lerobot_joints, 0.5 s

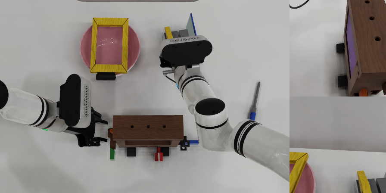R joints 60 114 -159 -43 -173 -31 276, 532 -66 63, 70 13 -70, 17 -99 -1, 29. L joints -47 -88 151 56 -116 -46 83, 327 108 62, -1 -50 -87, -100 1 1, 34. Camera 165 5 950, 27 0 -96, 0 -100 0
{"right_j1.pos": 59.7, "right_j2.pos": 113.8, "right_j3.pos": -159.2, "right_j4.pos": -42.8, "right_j5.pos": -173.3, "right_j6.pos": -30.8, "right_j7.pos": 276.4, "right_grip.pos": 47, "left_j1.pos": -46.9, "left_j2.pos": -88.1, "left_j3.pos": 150.6, "left_j4.pos": 56.2, "left_j5.pos": -115.8, "left_j6.pos": -46.3, "left_j7.pos": 82.7, "left_grip.pos": 55}

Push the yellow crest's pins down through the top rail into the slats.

{"right_j1.pos": 61.1, "right_j2.pos": 115.8, "right_j3.pos": -159.6, "right_j4.pos": -38.0, "right_j5.pos": -171.3, "right_j6.pos": -28.2, "right_j7.pos": 275.7, "right_grip.pos": 0, "left_j1.pos": -46.9, "left_j2.pos": -88.1, "left_j3.pos": 150.6, "left_j4.pos": 56.2, "left_j5.pos": -115.8, "left_j6.pos": -46.3, "left_j7.pos": 82.7, "left_grip.pos": 57}
